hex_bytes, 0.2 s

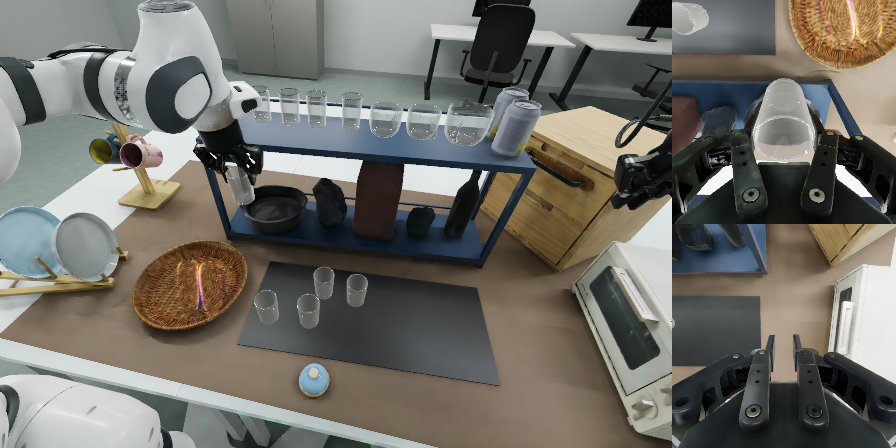R 483 296 387, 4 97 26, 99 0 -15, 22. L -208 393 572, 4 97 25, -99 1 12, 54. Camera 700, 1 68 73, 100 -2 0

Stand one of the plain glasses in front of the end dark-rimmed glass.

800800800800800800C086EF8C461F80481280AD89
